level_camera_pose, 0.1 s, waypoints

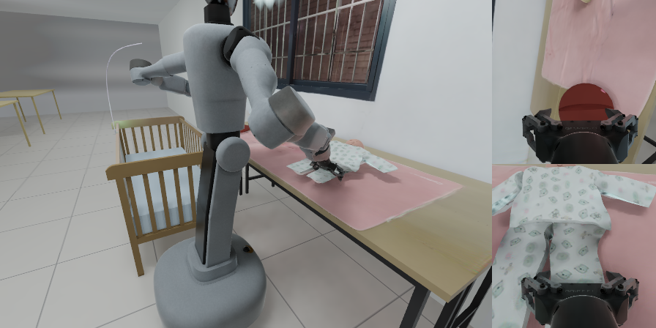R 369 426 904, 46 74 49, 68 6 -73, 102. L -163 288 1660, 66 60 45, -41 79 -46, 101. Camera 451, 0 38 93, 100 0 0
R592607476546574549568506427102 L459572665566560545459579454101

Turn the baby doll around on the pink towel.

R593608477546574549568507427102 L459572665566560545459579454102
